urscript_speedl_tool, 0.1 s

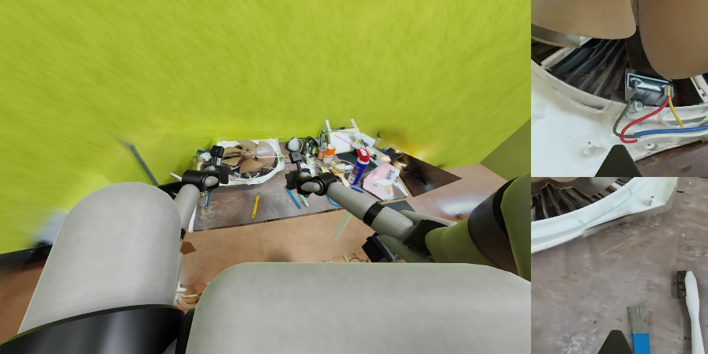R 107 558 540, -27 61 75, 94 1 33, 0. L -178 541 551, 16 62 77, 98 0 -21, 0. Base. Camera 702, 0 72 69, 100 0 0

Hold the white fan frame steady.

speedl(in_tool([0.000, 0.000, 0.000, 0.00, 0.00, 0.00]), a=5) # right
rq_move(255) # right
speedl(in_tool([0.000, 0.000, 0.000, 0.00, 0.00, 0.00]), a=5) # left
rq_move(255) # left
set_base([0.049, 0.011, 0.00])
